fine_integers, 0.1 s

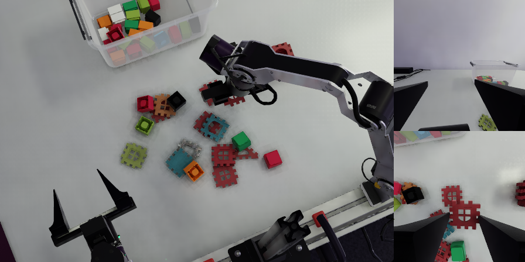R 324 -75 55, 12 5 -99, -7 -100 -6, 52. L 239 304 196, 100 5 -7, 5 -100 -2, 88. Camera -57 186 1381, 24 -11 -96, -41 -91 0
32403,-7533,5520,-30789,1088,-1827,5159,23853,30442,19574,-22646,-363,-21120,8780

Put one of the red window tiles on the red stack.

32455,-7447,5732,-30752,1136,-1849,3408,23853,30443,19574,-22646,-363,-21120,8780
